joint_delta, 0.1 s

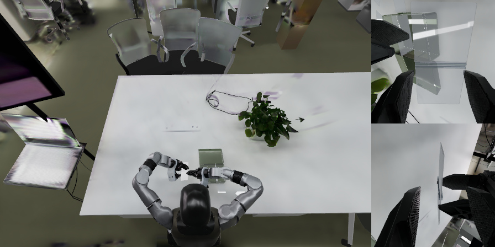R joints -83 -68 81 -23 -17 -18 17, 243 15 161, 17 78 -60, -5 61 79, 44. L joints -107 61 -107 18 21 -60 -8, 277 56 143, 0 -61 -79, 10 78 -61, 50. Camera -89 29 1192, 55 1 -83, 0 -100 -2

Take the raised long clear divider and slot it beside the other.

R508528506516481510494482 L500500500500500500500490
